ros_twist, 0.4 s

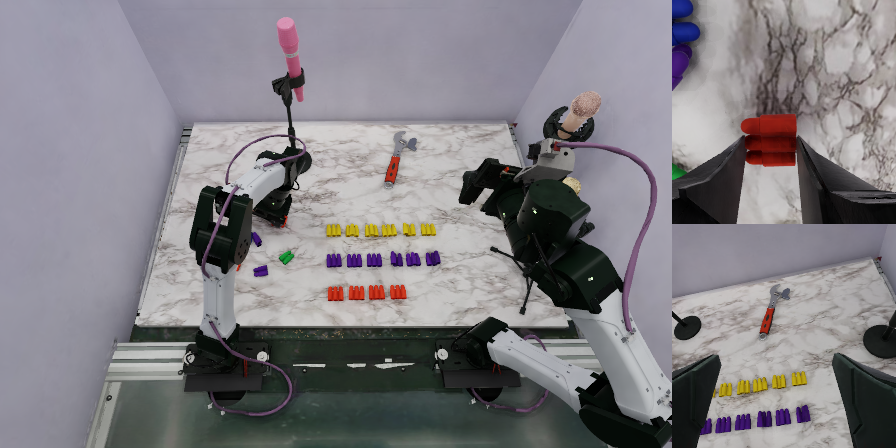R 242 -251 403, 99 -4 -15, -7 -98 -18, 87. L 380 205 38, 9 37 -92, 98 -21 1, 36. Camera -174 46 947, 51 -1 -86, -1 -100 0

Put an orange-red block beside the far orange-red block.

right_twist: {linear: {x: 0.000, y: 0.000, z: 0.000}, angular: {x: 0.00, y: 0.00, z: 0.00}}
right_gripper: {position: 0.087}
left_twist: {linear: {x: -0.053, y: -0.099, z: 0.023}, angular: {x: -0.13, y: 0.22, z: -0.63}}
left_gripper: {position: 0.021}
